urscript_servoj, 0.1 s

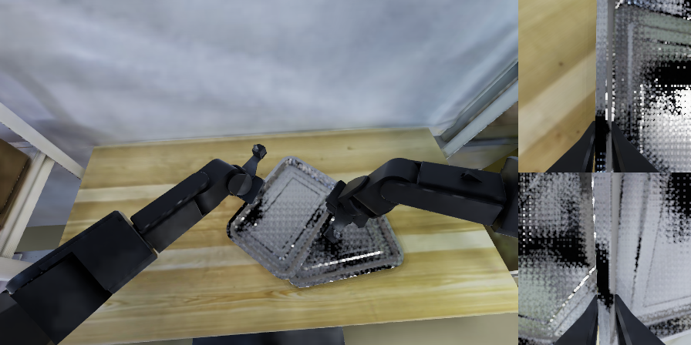R joints -42 41 84 -98 24 54 16, 435 -166 63, 16 20 -97, 60 76 26, 16. L joints 21 -20 -51 84 43 4 -57, 496 30 66, 20 -44 -88, -61 -76 24, 15. Torso joints 20. Base. Camera 221 24 647, 50 1 -87, -1 -100 -1
servoj([-0.7358, 0.7159, 1.4611, -1.7037, 0.4104, 0.9492, 0.2804]) # right
rq_move(215) # right
servoj([0.3647, -0.3457, -0.8974, 1.4730, 0.7519, 0.0769, -0.9898]) # left
rq_move(216) # left
set_torso([0.020])
set_base([0.000, 0.000, 0.0000])

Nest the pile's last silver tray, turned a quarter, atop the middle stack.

servoj([-0.6575, 0.7804, 1.4030, -1.7573, 0.3247, 0.9214, 0.3972]) # right
rq_move(255) # right
servoj([0.3998, -0.2979, -0.9174, 1.4182, 0.7441, -0.0141, -1.0154]) # left
rq_move(255) # left
